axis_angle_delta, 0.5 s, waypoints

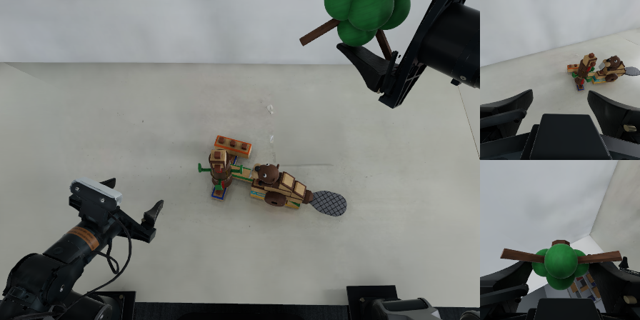R 304 -132 589, 73 65 -21, -42 18 -89, 91. L 209 209 225, 75 -30 -59, -40 -92 -4, 99. Camera 2 2 849, 42 1 -91, 1 -100 0

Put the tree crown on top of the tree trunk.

right position: 4.9 11.6 -15.2; rotation: 0.15 0.98 0.15 38.3; gripper: 5.1
left position: 0.0 0.0 0.0; gripper: 9.9
